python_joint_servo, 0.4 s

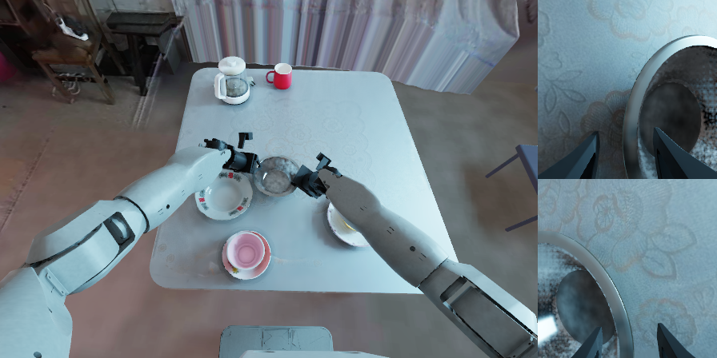R joints -23 -23 48 76 -101 -16 -45, 620 -59 54, 46 23 -86, -39 -82 -43, 41. L joints 42 29 -66 -55 72 37 12, 682 102 52, 28 -54 -80, -37 -83 42, 41. Torso joints -142. Base. Head 0 60. Camera 163 62 866, 50 -1 -87, 1 -100 2
right.servo_j([-0.396, -0.405, 0.831, 1.328, -1.767, -0.286, -0.783])
right.gripper.move(0.041)
left.servo_j([0.725, 0.498, -1.160, -0.965, 1.251, 0.650, 0.209])
left.gripper.move(0.041)
torso.move(-0.142)
base.move(0.000, 0.000, 0.000)
head.move(0.000, 1.053)

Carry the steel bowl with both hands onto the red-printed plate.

right.servo_j([-0.403, -0.398, 0.835, 1.308, -1.762, -0.284, -0.759])
right.gripper.move(0.000)
left.servo_j([0.742, 0.487, -1.204, -0.949, 1.275, 0.628, 0.228])
left.gripper.move(0.000)
